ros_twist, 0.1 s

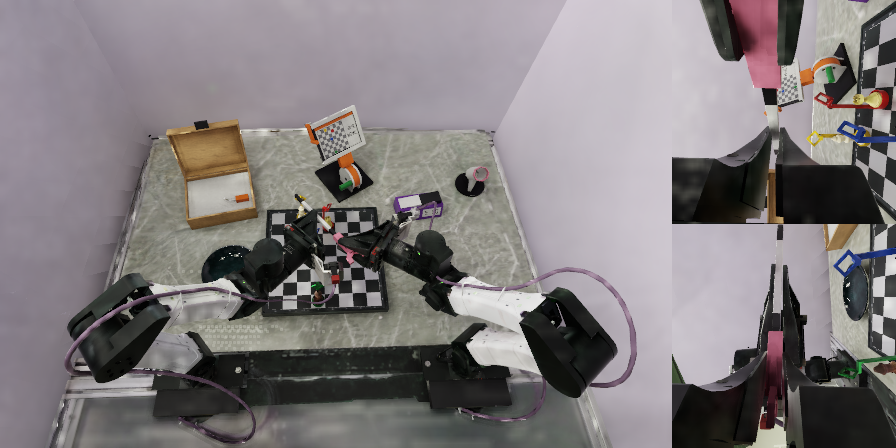R 226 -30 213, 56 83 -8, -16 1 -99, 14. L 296 38 203, 72 -69 -10, -14 -1 -99, 7. Camera -173 22 953, 52 -4 -86, -4 -100 2

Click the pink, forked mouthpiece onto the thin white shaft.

right_twist: {linear: {x: 0.035, y: 0.024, z: -0.006}, angular: {x: 0.00, y: 0.00, z: 0.00}}
right_gripper: {position: 0.000}
left_twist: {linear: {x: -0.006, y: -0.009, z: 0.002}, angular: {x: 0.01, y: -0.01, z: -0.04}}
left_gripper: {position: 0.000}
